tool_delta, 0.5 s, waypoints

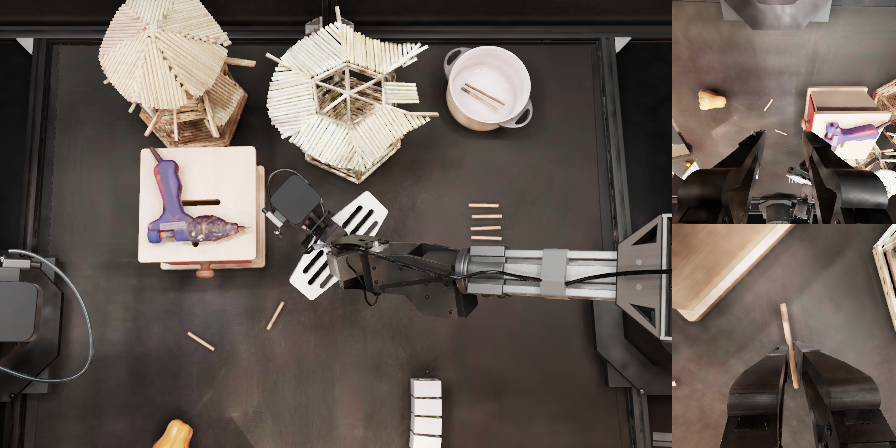R -22 838 123, -35 88 31, 65 -1 76, 2. L -320 624 11, 26 97 1, -3 -1 100, 32. Camera 871, 1 99 16, 100 -1 0

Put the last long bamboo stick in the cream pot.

R510497490502502500498 L500500500500500500501
